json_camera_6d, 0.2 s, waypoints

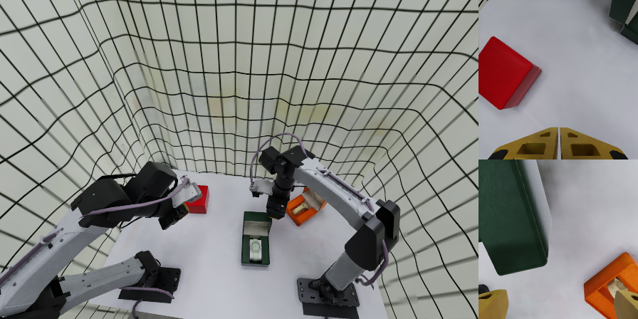R 130 167 682, -7 70 71, 28 -67 69, 66. L -169 151 578, 35 30 89, 55 70 -45, 0. Camera 793, 2 -66 -75
{"right": {"position": [0.130, 0.167, 0.682], "rotation": [-0.957, -0.250, 0.150, 0.282, -0.665, 0.691], "gripper": 0.066}, "left": {"position": [-0.169, 0.151, 0.578], "rotation": [0.760, -0.645, -0.080, 0.551, 0.704, -0.448], "gripper": 0.000}}

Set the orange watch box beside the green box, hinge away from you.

{"right": {"position": [0.168, 0.153, 0.683], "rotation": [-0.904, -0.364, 0.223, 0.420, -0.666, 0.616], "gripper": 0.075}, "left": {"position": [-0.169, 0.150, 0.578], "rotation": [0.760, -0.646, -0.081, 0.551, 0.704, -0.448], "gripper": 0.000}}
